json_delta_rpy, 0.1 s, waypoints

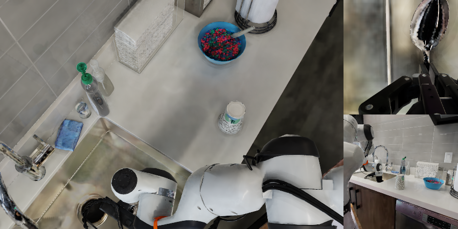R 441 489 -142, 2 -3 -100, 94 35 0, 9. Camera 219 508 1062, 31 -23 -92, -60 -80 0

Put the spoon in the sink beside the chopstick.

{"arm": {"position": {"x": 3.2, "y": 7.0, "z": -0.2}, "rotation": {"roll": 1.7, "pitch": 0.9, "yaw": -0.1}, "grip": 0.00}}
